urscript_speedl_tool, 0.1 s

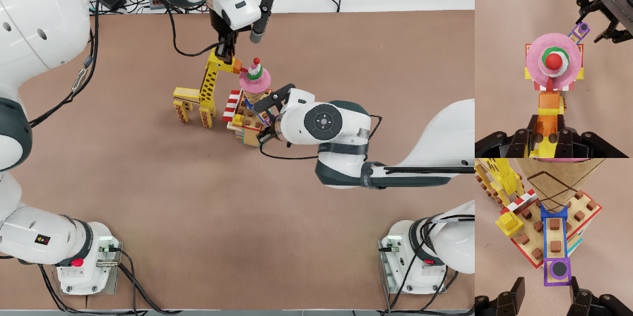R 92 825 402, -19 90 39, 85 -6 53, 57. L -30 639 526, 0 100 0, -27 0 -96, 26. Camera 1038, -1 94 35, 100 1 0

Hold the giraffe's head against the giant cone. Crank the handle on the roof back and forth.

speedl(in_tool([0.014, -0.070, 0.001, -0.31, -0.04, 0.55]), a=5) # right
rq_move(96) # right
speedl(in_tool([0.000, 0.000, 0.000, 0.00, 0.00, 0.00]), a=5) # left
rq_move(255) # left
